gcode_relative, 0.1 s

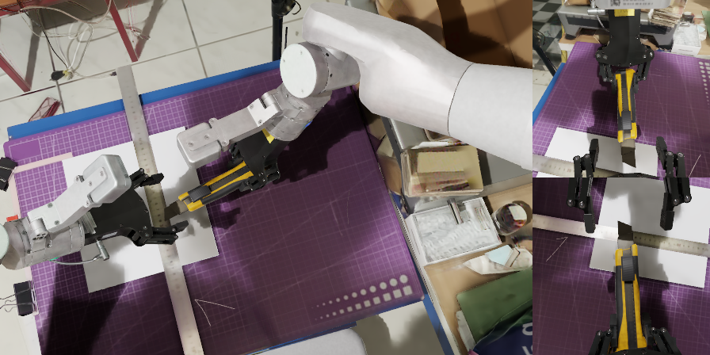R 437 -31 128, -11 44 -89, 97 26 0, 31. L 408 84 160, 21 -79 -58, -97 -26 0, 70. Camera 164 -1 961, 29 -7 -95, -24 -97 0

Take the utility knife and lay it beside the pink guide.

T1 G91 G1 X0.0 Y0.0 Z0.0 A0.0 B0.0 C0.0 S15.1
T2 G91 G1 X0.2 Y-1.1 Z-0.3 A-0.1 B-0.1 C0.0 S70.0
